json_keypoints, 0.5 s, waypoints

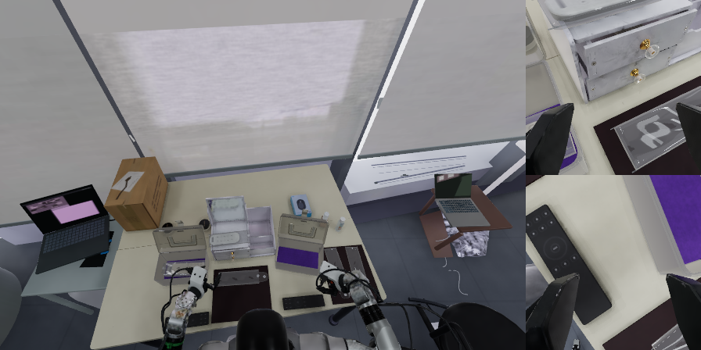R 222 -234 116, 31 51 -81, 84 -54 -2, 60. L 284 189 122, 79 -40 -46, -45 -90 2, 70. Camera -46 6 1071, 65 -4 -76, -7 -100 0
{"right": {"points": [184.9, -294.2, 212.9, 188.3, -211.9, 117.1, 255.0, -255.2, 115.2]}, "left": {"points": [188.6, 237.8, 177.3, 263.8, 149.3, 123.3, 303.7, 229.5, 121.7]}}

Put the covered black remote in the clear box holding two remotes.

{"right": {"points": [180.5, -325.2, 167.5, 138.2, -251.5, 73.0, 222.0, -251.0, 73.0]}, "left": {"points": [224.6, 233.8, 176.2, 233.9, 121.9, 112.7, 315.8, 169.6, 111.3]}}
